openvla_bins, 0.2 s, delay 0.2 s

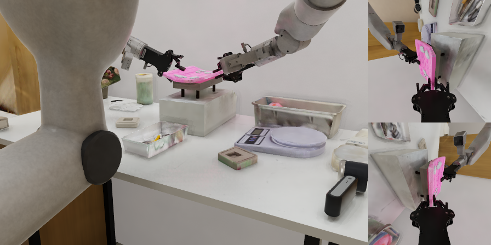R 104 -149 1063, -69 24 69, -39 -92 -7, 11. L -12 -165 1125, 88 46 -10, -37 81 44, 11. Camera 325, 0 -96 -28

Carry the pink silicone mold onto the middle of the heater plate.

132 129 126 127 127 128 87 124 128 130 127 129 127 87
